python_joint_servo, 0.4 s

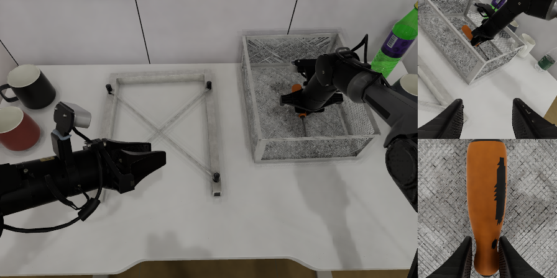R joints 7 121 -96 -3 52 9, 485 -250 41, 27 0 -96, 0 -100 0, 20. L joints -21 60 -43 -70 40 53, 247 88 247, 46 -79 -40, -63 -61 48, 41. Camera 20 4 643, 54 -1 -84, -3 -100 0
right.servo_j([0.117, 2.116, -1.679, -0.060, 0.914, 0.156])
right.gripper.move(0.020)
left.servo_j([-0.370, 1.047, -0.744, -1.222, 0.694, 0.934])
left.gripper.move(0.041)

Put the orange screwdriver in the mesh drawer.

right.servo_j([0.118, 2.167, -1.692, -0.053, 0.920, 0.154])
right.gripper.move(0.000)
left.gripper.move(0.042)
